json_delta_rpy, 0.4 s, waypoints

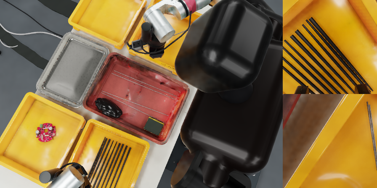R 293 -219 116, 0 -1 -100, 53 -85 1, 36. L 326 412 154, 0 0 -100, 83 -56 0, 44. Camera 166 204 1104, 9 -20 -97, -91 -42 0

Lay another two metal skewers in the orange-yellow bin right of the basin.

{"right": {"position": {"x": -21.8, "y": 157.5, "z": 2.2}, "rotation": {"roll": 1.0, "pitch": -0.4, "yaw": -22.3}, "grip": 0.95}, "left": {"position": {"x": 0.0, "y": -0.1, "z": 0.0}, "grip": 1.00}}
